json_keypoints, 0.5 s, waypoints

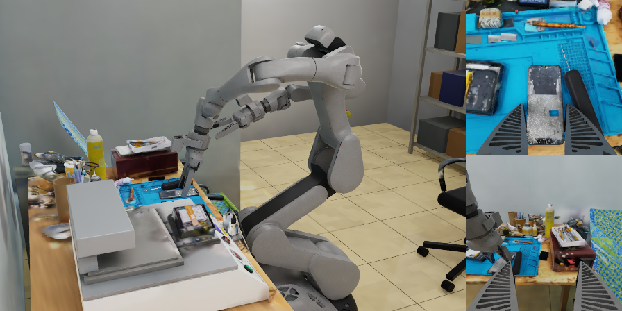R 356 -252 178, 93 1 -35, 1 -100 0, 119. L 540 -55 22, 30 -4 -95, -12 -99 0, 76. Camera 952 1694 814, -31 -89 -34, -94 33 0
{"right": {"points": [243.9, -253.1, 220.2, 355.2, -182.3, 177.5, 357.1, -321.1, 177.8]}, "left": {"points": [503.4, -50.1, 136.0, 534.3, -102.4, 21.9, 545.5, -6.8, 21.7]}}

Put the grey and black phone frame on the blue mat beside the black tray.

{"left": {"points": [502.6, -49.6, 133.8, 533.6, -102.1, 19.8, 545.2, -6.2, 19.6]}}
